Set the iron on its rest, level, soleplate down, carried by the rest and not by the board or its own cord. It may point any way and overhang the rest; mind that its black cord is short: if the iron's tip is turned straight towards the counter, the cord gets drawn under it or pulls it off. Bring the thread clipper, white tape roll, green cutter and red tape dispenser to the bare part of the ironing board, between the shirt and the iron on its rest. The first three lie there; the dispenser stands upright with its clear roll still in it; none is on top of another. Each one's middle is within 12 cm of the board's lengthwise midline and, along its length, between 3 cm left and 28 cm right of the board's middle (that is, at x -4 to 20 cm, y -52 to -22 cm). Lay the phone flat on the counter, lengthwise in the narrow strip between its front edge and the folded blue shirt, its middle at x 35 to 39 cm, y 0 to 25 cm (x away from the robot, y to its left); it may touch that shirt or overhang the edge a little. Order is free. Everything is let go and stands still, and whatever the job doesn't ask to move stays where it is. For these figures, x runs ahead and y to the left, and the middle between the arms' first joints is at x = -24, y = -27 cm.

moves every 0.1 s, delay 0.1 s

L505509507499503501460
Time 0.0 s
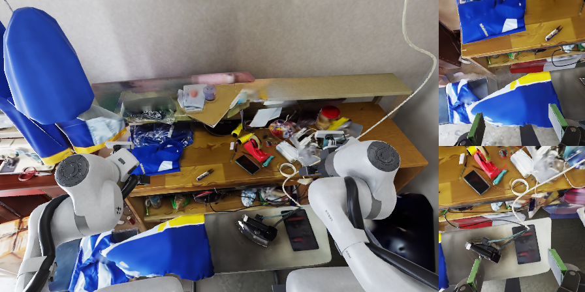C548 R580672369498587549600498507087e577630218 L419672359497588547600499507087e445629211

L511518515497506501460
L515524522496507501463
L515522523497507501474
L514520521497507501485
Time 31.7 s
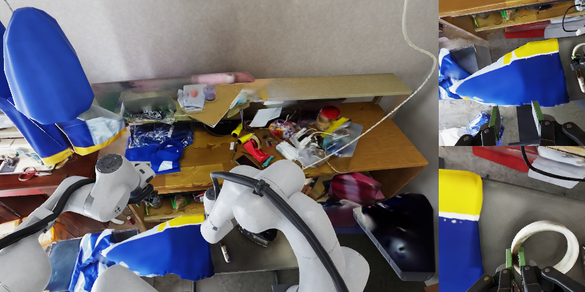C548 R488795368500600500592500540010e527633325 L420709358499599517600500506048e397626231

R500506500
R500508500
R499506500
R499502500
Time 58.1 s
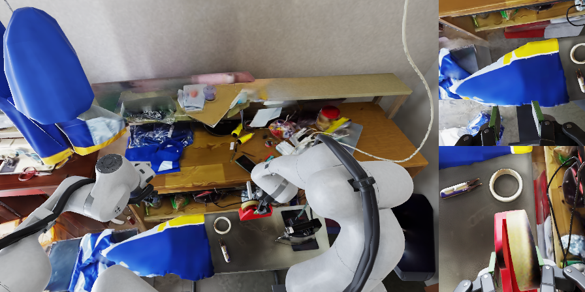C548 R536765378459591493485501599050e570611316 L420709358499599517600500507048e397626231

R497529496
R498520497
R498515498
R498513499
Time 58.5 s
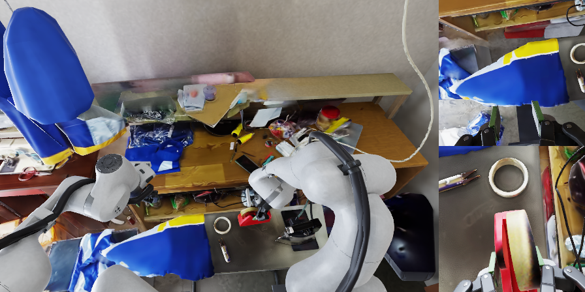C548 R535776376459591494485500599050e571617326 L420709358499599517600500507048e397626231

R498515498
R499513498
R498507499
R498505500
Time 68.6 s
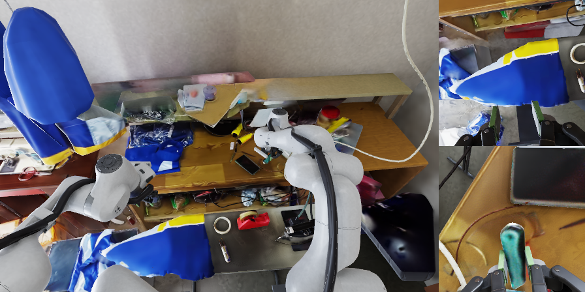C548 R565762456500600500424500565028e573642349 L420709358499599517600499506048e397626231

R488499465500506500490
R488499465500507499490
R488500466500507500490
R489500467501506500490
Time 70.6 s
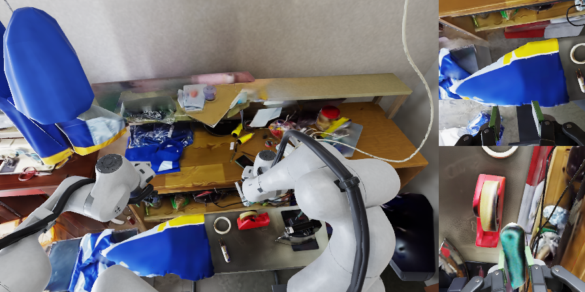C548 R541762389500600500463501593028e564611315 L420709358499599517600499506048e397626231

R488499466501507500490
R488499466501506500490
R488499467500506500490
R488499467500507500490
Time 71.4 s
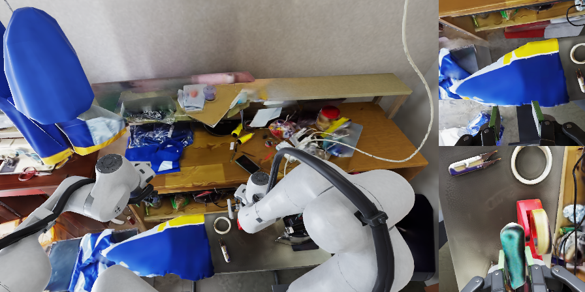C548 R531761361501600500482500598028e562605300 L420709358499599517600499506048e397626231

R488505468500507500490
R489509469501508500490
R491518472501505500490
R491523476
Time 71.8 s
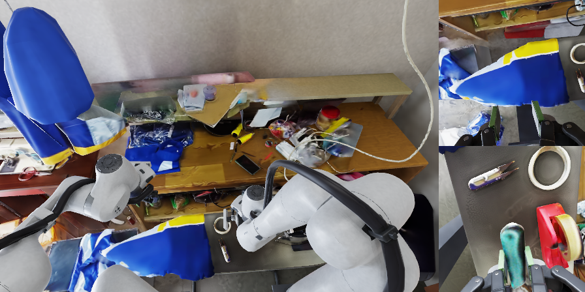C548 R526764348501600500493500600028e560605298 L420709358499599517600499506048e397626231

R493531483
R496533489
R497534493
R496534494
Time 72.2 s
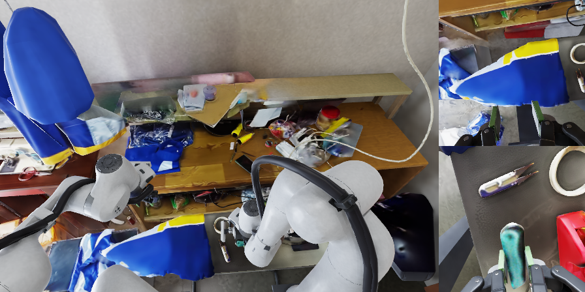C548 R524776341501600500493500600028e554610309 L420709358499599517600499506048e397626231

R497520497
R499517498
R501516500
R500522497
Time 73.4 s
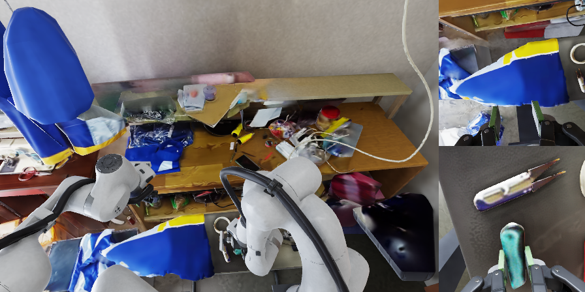C548 R522795338501600500493500600028e533627323 L420709358499599517600500506048e397626231

R500509501
R500506501
R500502501
hold
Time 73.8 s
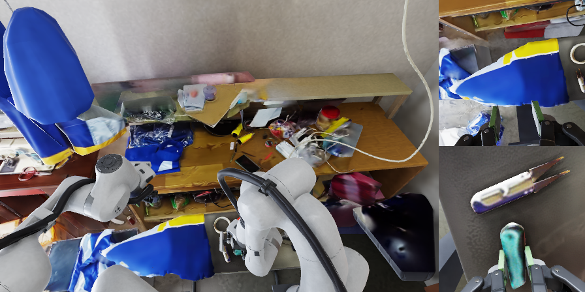C548 R522797338501600500493500600028e531629324 L420709358499599517600500506048e397626231

hold
hold
R501500500500501500540
R501500500500501500540
R500500500500500500540
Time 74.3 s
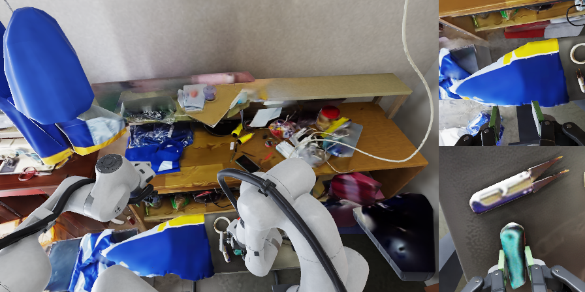C548 R522797338501600500494500600028e531629324 L420709358499599517600500506048e397626231

R500500500500500500540
R500485500500500500540
R500469500500500500533
R502451504499504502524
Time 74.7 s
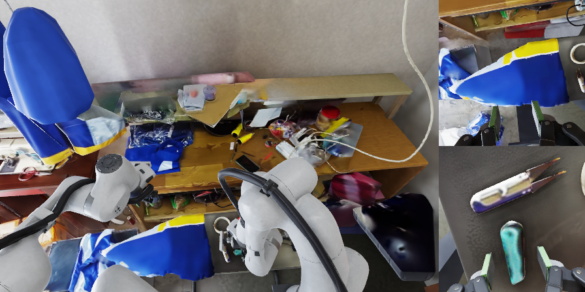C548 R522794339501600501494499600068e535626322 L420709358499599517600500506048e397626231

R503445508499508503514
R506447515499510504505
R504450515500510504500
R502459518499511504500e522479449
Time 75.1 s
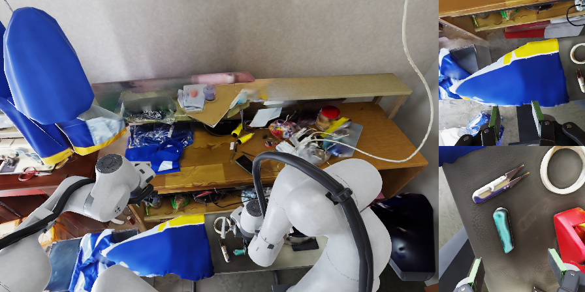C548 R523774343496600501504499600087e556610309 L420709358499599517600500506048e397626231

R506457528500512504500e504481438
R512460536501513503500e499485445
R509469536501512504500e498491465
R505482537500510505500e505498496
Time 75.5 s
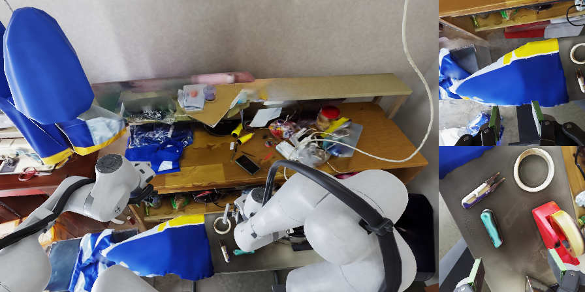C548 R524763352493600503517498598087e561605298 L420709358499599517600500506048e397626231

R506495535500507504500
R505501533500506503500
R504499534501506502500e520506528
R504498535501506502500e522506526
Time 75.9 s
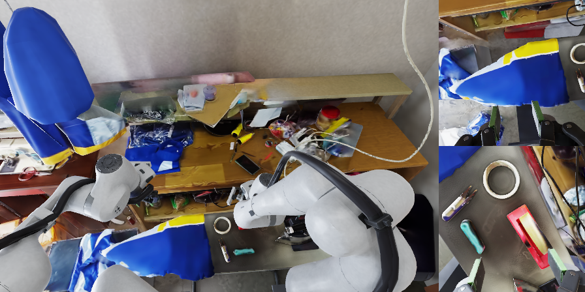C548 R527759367488599505528498596087e564606301 L420709358499599517600500506048e397626231

R505498537501507502500e523507527
R505498541501507503500
R502499533500506503500
R502497532501507502500
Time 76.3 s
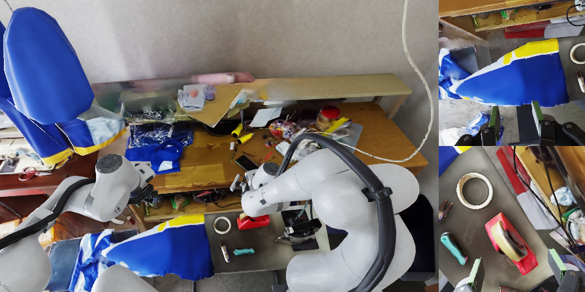C548 R529759382485599508538498593087e571608311 L420709358499599517600500506048e397626231

R505498534500507502500
R504500534500506502500
R504499534501506503500
R504499534501506502500
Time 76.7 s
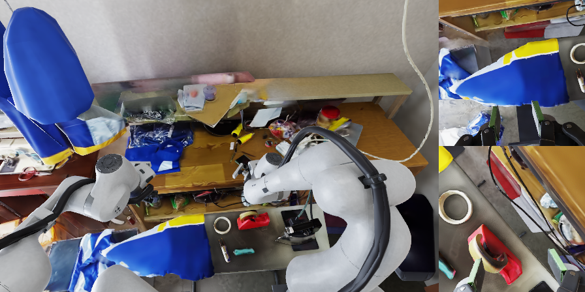C548 R531757396483598511547498588087e574611317 L420709358499599517600500506048e397626231

R504499534501506502500
R504499535500506502500
R505499534500507502500
R505499534501507502500
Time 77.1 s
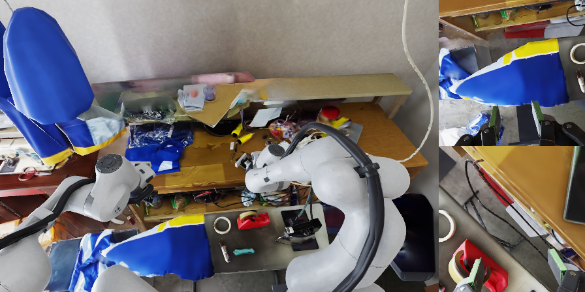C548 R534757410480597515556499583087e577615324 L420709358499599517600500506048e397626231

R504499534501506502500
R504500534501506503500
R506500535501506502500
R505502535501507502500
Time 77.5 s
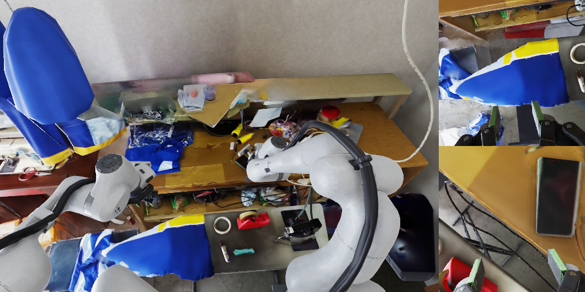C548 R536756424479596519563499577087e579620330 L420709358499599517600500506048e397626231

R504503534500507502500
R502502521500503501500
R503503517500503501500
R502502517501504501500
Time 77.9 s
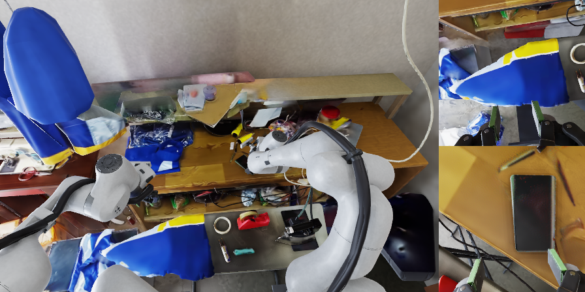C548 R538757435478595521569500572087e579625336 L420709358499599517600500506048e397626231

R502504522501504501500
R501504515
R501503510501502500500
R502501509
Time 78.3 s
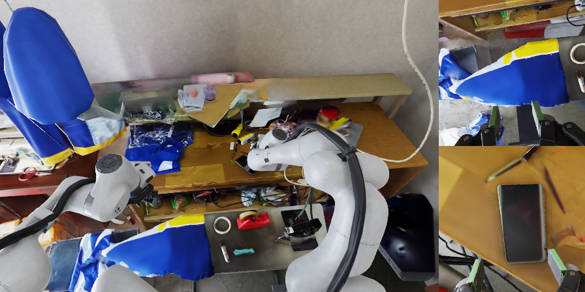C548 R538758441478595523572500569087e579628339 L420709358499599517600500506048e397626231

R502503510501502500500
R501503510
R501502509500502501500
R501502508
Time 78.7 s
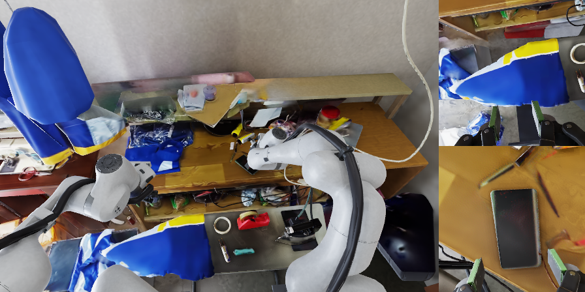C548 R539759445478594525574500567087e579630340 L420709358499599517600500506048e397626231

R502503508
R501502506500501500500
R501500503
hold
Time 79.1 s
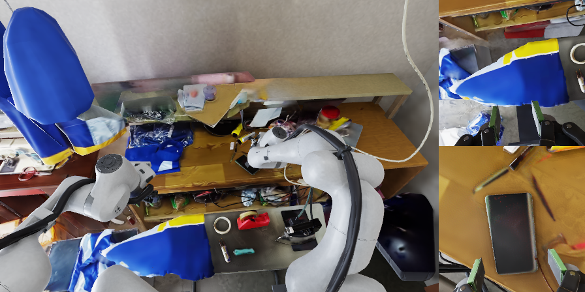C548 R539759447477594525575500566087e579631341 L420709358499599517600500506048e397626231

hold
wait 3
R496509504
R492517507
R491520509
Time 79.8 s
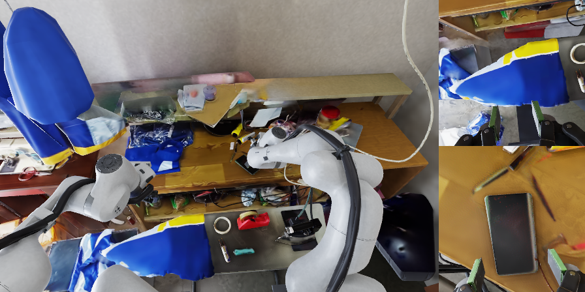C548 R539761448478594525575500566087e579632342 L420709358499599517600500506048e397626231

R495516508
R499510505
R498509503500499500500
R498508502
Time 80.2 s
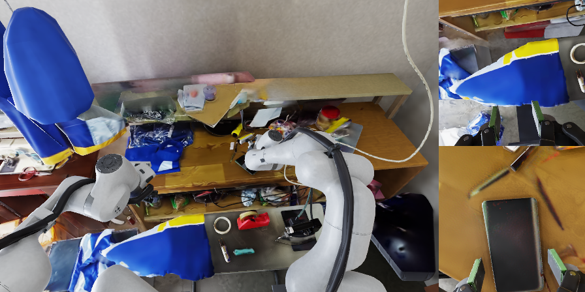C548 R537767450478594525575500566087e577637346 L420709358499599517600500506048e397626231

R499507502
R500507502
R499508501
R500508502
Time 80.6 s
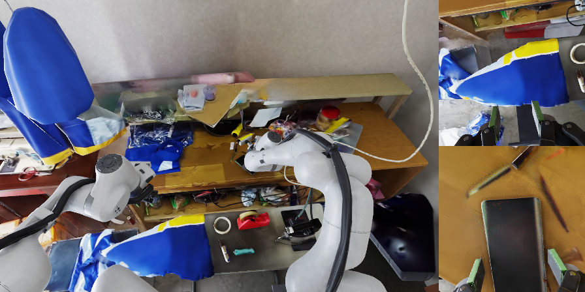C548 R536770450478594525575500567087e577639347 L420709358499599517600500506048e397626231

R500506502
R500504502
R499502501
hold
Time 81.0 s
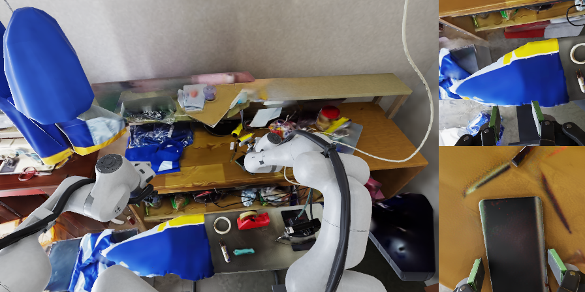C548 R536772450478594525575500567087e577640348 L420709358499599517600500506048e397626231

hold
hold
R500500501500500500460
R500500501500500500460
R500501500500500500460
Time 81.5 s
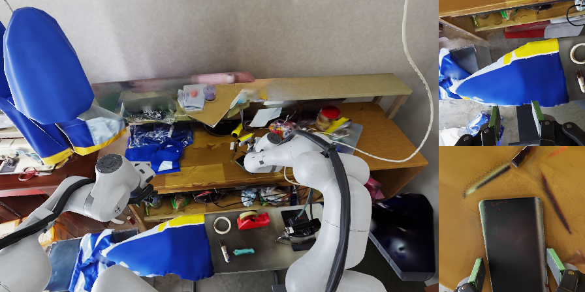C548 R536772450478594525575500567081e577641348 L420709358499599517600500506048e397626231

R500501500500500500460
R500501500500500500460
R500501500500500500460
R500492500
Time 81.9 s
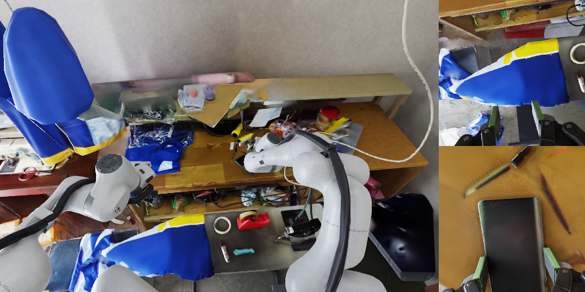C548 R536772450478594525575500567077e577640348 L420709358499599517600500506048e397626231

R500483500
R500475500
R500473498
R500485498
R500495498
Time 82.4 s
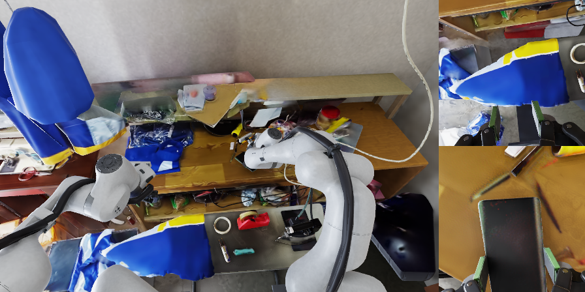C548 R536764451478594525574500567077e577636345 L420709358499599517600500506048e397626231

hold
R500497500
R500496501
R500496501
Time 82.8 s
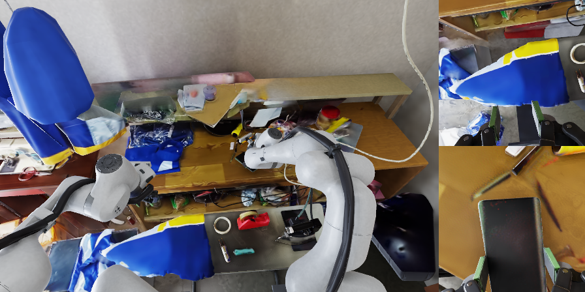C548 R536764450478594525574500567077e577636345 L420709358499599517600500506048e397626231

R500497500
hold
hold
hold
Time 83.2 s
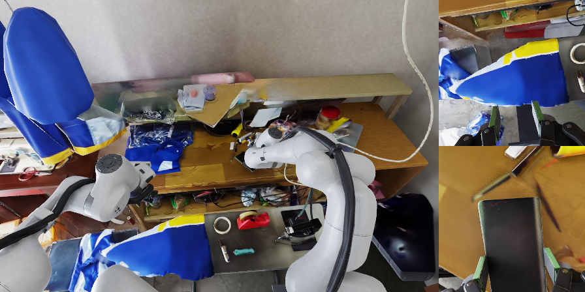C548 R536763450478594525575500567077e577635345 L420709358499599517600500506048e397626231

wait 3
R487500495500497500490
R475500489500493500490
R466500486500492500490
R469499487500492500490
R470500488500492500490
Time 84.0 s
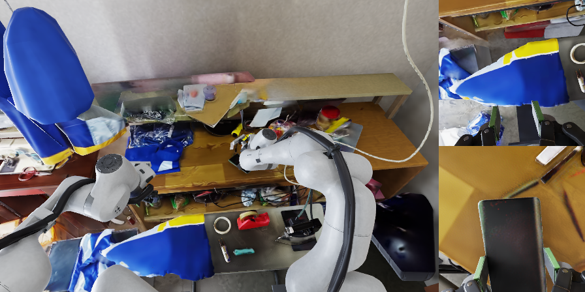C548 R526763446475594523568500574077e575635345 L420709358499599517600500506048e397626231

R470500487500492500490
R468500488500492499490
R468500488500492499490
R468501489500492500490
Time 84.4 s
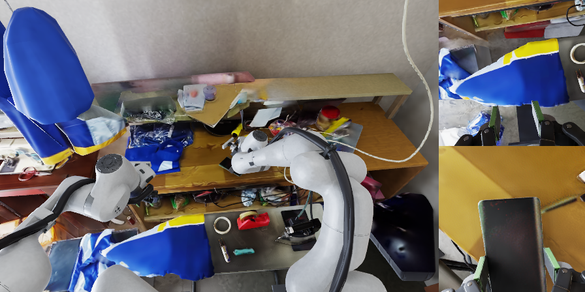C548 R512763440472594519558500581077e571635344 L420709358499599517600500506048e397626231

R468501490501492500490
R468502491500492500490
R467502491500492500490
R467501493500492500490
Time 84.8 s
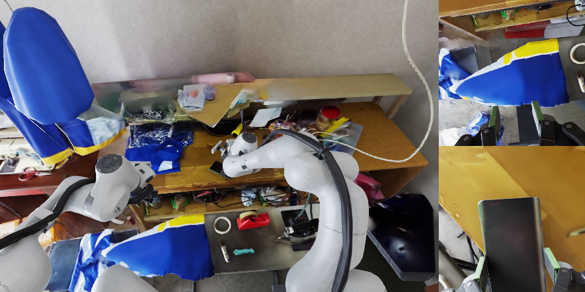C548 R498763435470594516548500588077e567636345 L420709358499599517600500506048e397626231

R468501493500492500490
R466502493500491500490
R466502494500491500490
R467502496500492499490
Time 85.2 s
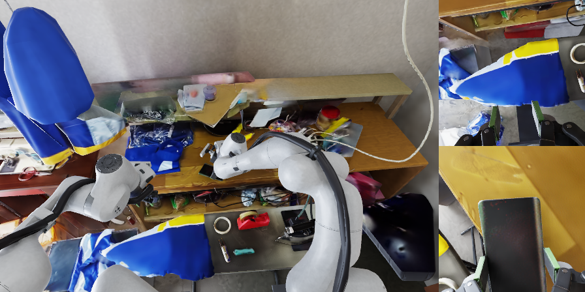C548 R484763431468594512536500593077e563638346 L420709358499599517600500506048e397626231

R466502496500492499490
R465502496500492500490
R465503496500492500490
R467503498500492500490
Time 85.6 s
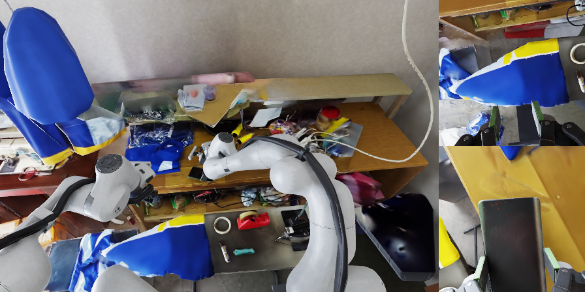C548 R470763428467594508524500597077e557642348 L420709358499599517600500506048e397626231

R465502499500492500490
R465502499500492500490
R466503499500492499490
R465503499500492499490
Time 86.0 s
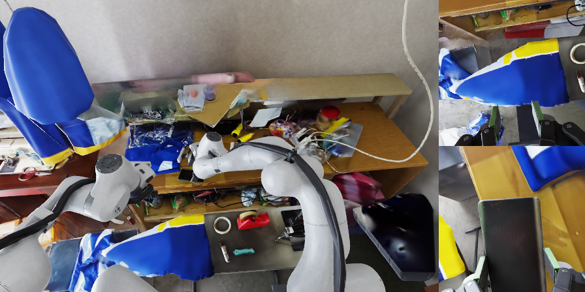C548 R456763427466594503511500599077e551649350 L420709358499599517600500506048e397626231

R464503499500492500490
R465503499500492500490
R466503499500492500490
R465502499501492499490
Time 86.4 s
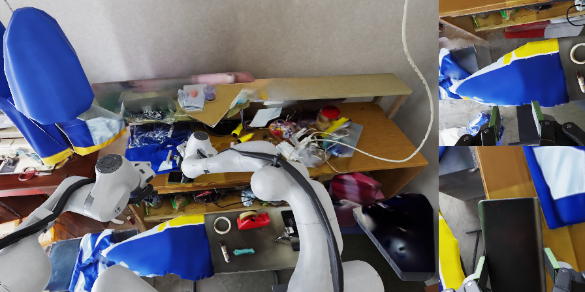C548 R443764425466594500501501600077e544656350 L420709358499599517600500506048e397626231

R465503499501492499490
R479504501500496499490
R483505502500497500490
R484505502500497500490
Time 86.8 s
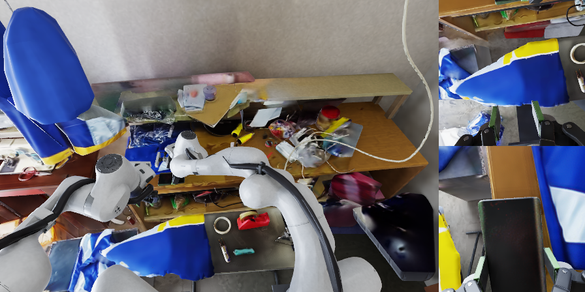C548 R430765424466594496490500599077e534667349 L420709358499599517600500506048e397626231

R478506498500496500490
R485505499
R493507502
R496507503
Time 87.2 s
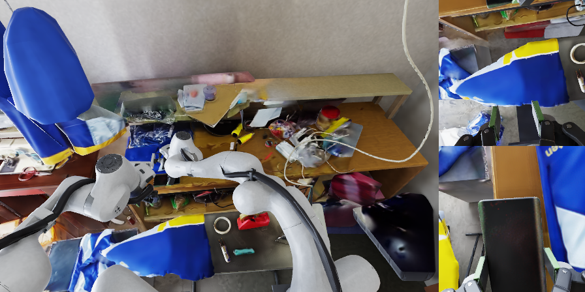C548 R423766424466594495486500599077e529674348 L420709358499599517600500506048e397626231

R492509501
R491508500
R495505501
R499506501
